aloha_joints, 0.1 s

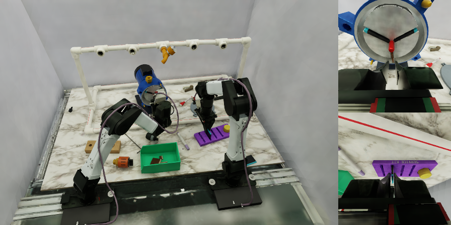R joints 8 106 70 -54 0 -6, 287 -265 52, 0 0 -100, 24 -97 0, 6. L joints -51 134 75 56 -63 -4, 456 -12 100, 98 20 -1, 20 -98 3, 19. Camera -425 22 886, 71 -9 -70, -12 -99 0
[-0.889, 2.333, 1.300, 0.978, -1.092, -0.077, 0.22, 0.137, 1.852, 1.224, -0.939, 0.005, -0.100, 0.07]

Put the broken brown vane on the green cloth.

[-0.877, 2.343, 1.317, 0.979, -1.081, -0.073, 0.21, 0.138, 1.810, 1.301, -1.065, 0.006, -0.099, 0.00]
